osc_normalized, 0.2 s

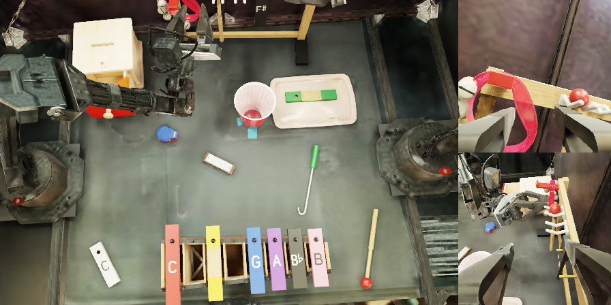R 301 -135 299, 0 94 -35, 100 0 -1, 60. L 330 62 206, 93 -19 31, -28 -92 26, 42. Camera -201 6 854, 28 0 -96, -6 -100 -1

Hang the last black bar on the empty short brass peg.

[-0.128, -0.003, -0.029, -0.085, 0.201, -0.024, -0.71, -0.108, 0.039, -0.025, -0.003, -0.001, 0.003, -0.44]
